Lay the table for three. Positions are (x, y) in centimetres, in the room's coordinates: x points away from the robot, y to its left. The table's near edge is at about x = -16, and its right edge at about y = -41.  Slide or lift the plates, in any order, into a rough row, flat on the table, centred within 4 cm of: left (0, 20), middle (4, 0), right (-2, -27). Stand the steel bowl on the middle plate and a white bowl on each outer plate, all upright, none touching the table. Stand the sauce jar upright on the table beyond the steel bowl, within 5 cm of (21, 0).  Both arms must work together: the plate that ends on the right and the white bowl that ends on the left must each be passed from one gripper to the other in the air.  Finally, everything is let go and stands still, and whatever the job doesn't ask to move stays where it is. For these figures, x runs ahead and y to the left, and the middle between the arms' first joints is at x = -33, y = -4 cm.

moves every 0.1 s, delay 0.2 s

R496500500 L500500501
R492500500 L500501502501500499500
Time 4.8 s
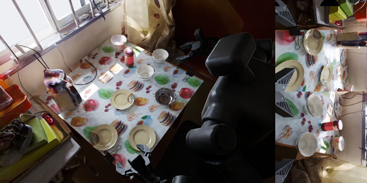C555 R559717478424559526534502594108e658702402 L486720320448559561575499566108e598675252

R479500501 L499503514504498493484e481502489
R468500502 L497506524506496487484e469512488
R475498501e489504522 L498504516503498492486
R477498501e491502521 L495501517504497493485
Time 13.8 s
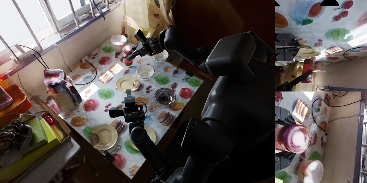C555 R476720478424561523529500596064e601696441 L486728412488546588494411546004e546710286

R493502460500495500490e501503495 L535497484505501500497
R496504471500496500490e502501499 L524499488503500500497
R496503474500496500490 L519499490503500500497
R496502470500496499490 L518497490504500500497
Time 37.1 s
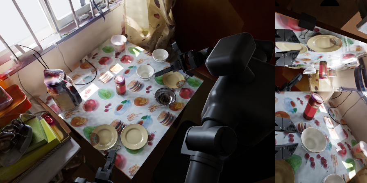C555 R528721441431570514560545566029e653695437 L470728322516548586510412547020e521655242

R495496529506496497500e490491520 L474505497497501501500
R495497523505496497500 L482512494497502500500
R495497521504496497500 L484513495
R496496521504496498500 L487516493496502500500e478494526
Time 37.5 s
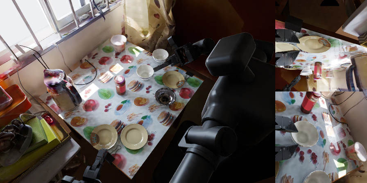C555 R526721451434573515556536574033e650690447 L459728323517549586511413547020e506645251

R497497515503497499500 L491513493496501499500
R498498512502498499500 L491507498
R497498509 L492506499
R497498509501499499500 L493506498
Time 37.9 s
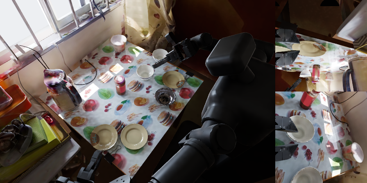C555 R526720457435575515553530579033e647687452 L453732322519551584511414549020e497641261

R498499506 L494505498
R498498506501499499500 L494504499
R499499505501498499500 L494504499
R498498507 L494504499499501501500
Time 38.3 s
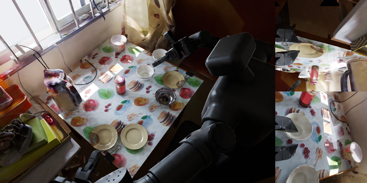C555 R525720460436576515552528580033e646685454 L451734322519551584511414550020e494642265

R498499506501499500500 L496504499
R498499504 L498502499
R499499502
hold
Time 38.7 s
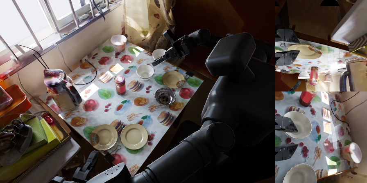C555 R525720462437576515551527582033e645684455 L449735322519552584512414550020e492643268

hold
R498501501 L500506503
R497502501 L500511506
R493511501 L503516511
R489519501 L503519513
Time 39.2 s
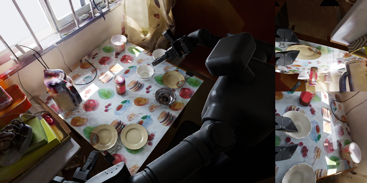C555 R524720462437576515551526582033e645684455 L449736322519552584512414550020e492643269

R486524501 L506513518
R485523501 L507507521
R486518501499500500495 L505500521
R488514502499500500495 L504499517
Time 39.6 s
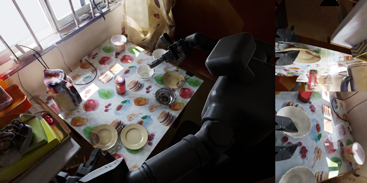C555 R520728463437576515551526582033e642687454 L450742329519552583512415551020e490646272

R493506502500500500467 L502499510501500500479
R497501500500500500469 L501499504501500500479
R498499500500500501479 L500500501500500500487
R499500500500500501494 L500502499499501500495
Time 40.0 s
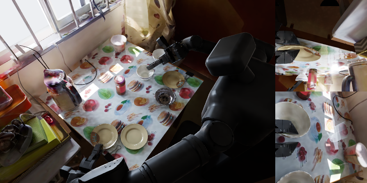C555 R517733464437576515551526582014e639689453 L451741334519551584511414550010e490645273

R499500499500501500494 L500502499499501500495
R500500499499501500494 L500502499499500500495
R500494499 L501494498
R499488500 L501487498
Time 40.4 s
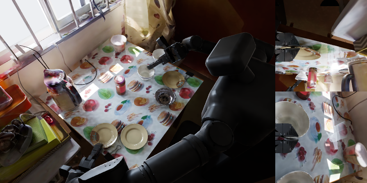C555 R516733464437576515551526582007e638689453 L451741335519550584512414549006e490645273

R498479502 L500477499
R497472502 L500471499
R497479502 L499475502
R497488502 L498485503
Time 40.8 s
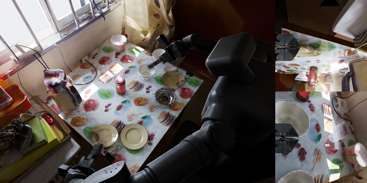C555 R517729463438577514552527581007e638688454 L452735334519552583511415551003e492642269

R498494501 L500495501
R498495501
R499496501
R499497501
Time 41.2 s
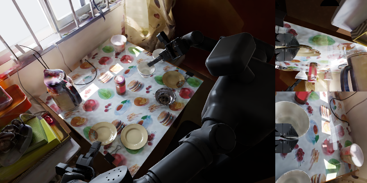C555 R517725463437576515551527581007e637687455 L451730334519551584512414550003e494639266

R499497500
R499498500
R499498500
R499498500
R499498500
R499498500
R499498500
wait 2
L503500502
L506499505500499500498
R500499500 L515496514501496500498
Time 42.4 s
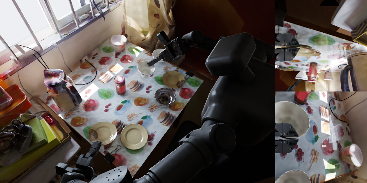C555 R517724464437576515551527582007e637687455 L451730334519552584512414550003e494639265

R502499500 L523494521501494501498
L519493518502496500498
R512501499 L518490520503496500498
R521501497500500498494 L521492522502494501498
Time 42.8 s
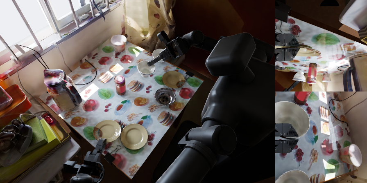C555 R517724463436576515551527582007e638687455 L458730339514552584508415552003e502642255

R520502497 L522492521503495500498
R524502497 L520490524503495501498
R533501496500500498494 L522493525502494501498
R538502495500499497494 L529495526502494500498
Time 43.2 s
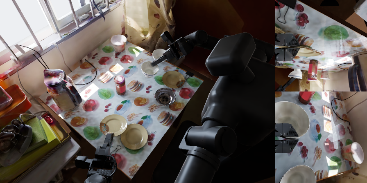C555 R523723463437577515552526582007e644685455 L466729346507552585504414551003e513650246

R527502497 L520496518501496500498
R528503497500500497494 L521496518502496500498
R533502495 L523498521501494501498
R538502495500500497494 L532499525501494499498
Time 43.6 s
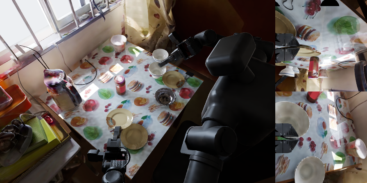C555 R536723461439578514552525582007e655681453 L475728355500550586501414550003e523657241

R528503496 L523499518501496499498
R527503496 L523499518501496500498
R533502494500500498494 L524501520501494500498
R539503494500500496494 L533499525502494499498
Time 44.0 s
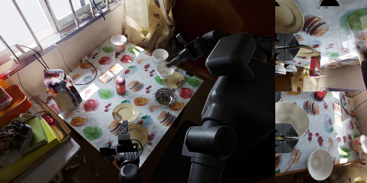C555 R547723460441580514552524582007e666677448 L484727363493550586497413550003e529662239

R527502496 L523499518501496499498
R519506498 L521500517501497499498
R517509497 L519503517501495501498
R513514497 L527506522502494499498
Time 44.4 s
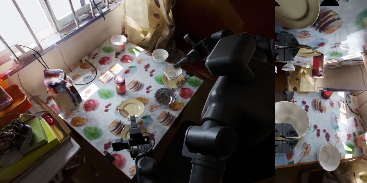C555 R559724458443581515553522582007e674676440 L493728371486549586493413549003e534668240

R507515499 L529509523501494499498
R504516498 L530510524501494499498
R504513498 L520506518502496499498
R503507497499500498519 L515511513502497499498
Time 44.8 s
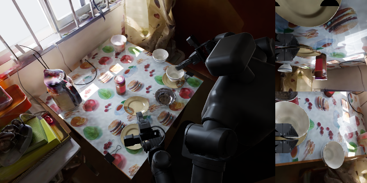C555 R563728458443581515553522582007e677677434 L502732379478549584489413548003e541679244

R501502498499500498519 L510519510500496500498
R501495500500500500520 L509519506
R503489502500500500511e501498501 L503512502
R506481503500500499507 L499507500501500501514
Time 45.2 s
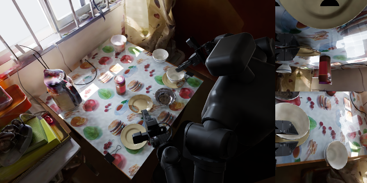C555 R563729457444582514553522582021e677677434 L508737384474548584486412546003e550688249

R507474506 L500508499500500500512
R504477513501502500500 L500508499499500500516
R502484519501503500500 L500505500500500500510e506503502
R497494527501505501500 L502502493500500500506e506496496
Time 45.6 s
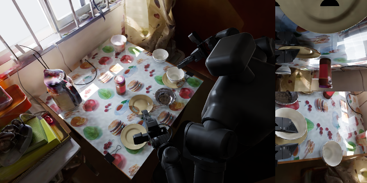C555 R565721459444582514553522581030e678675436 L508740384474548584486412545013e551690250

R492501535502506501500 L503500486
R492504526501504501500 L503500487
R492505523501504501500 L505495484499501501500
R492506526500505501500 L507489479
